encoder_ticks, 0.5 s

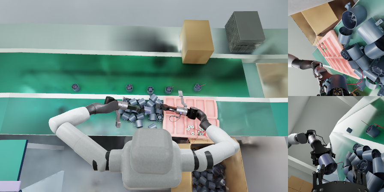R joints 19 52 -58 -84 91 14 51, 359 -67 172, 23 97 1, 51 -11 -86, 69. L joints -85 55 121 -103 71 -24 28, 326 35 190, -6 -87 -49, 54 38 -75, 23. Camera 32 29 1347, 32 0 -95, 0 -100 -1
2264,2641,1390,1088,3080,2210,2633,69,1075,2673,3420,878,2853,1779,2371,23

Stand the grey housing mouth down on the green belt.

2189,2644,1430,955,3305,2217,2434,71,1204,2684,3370,987,2750,1854,2529,0
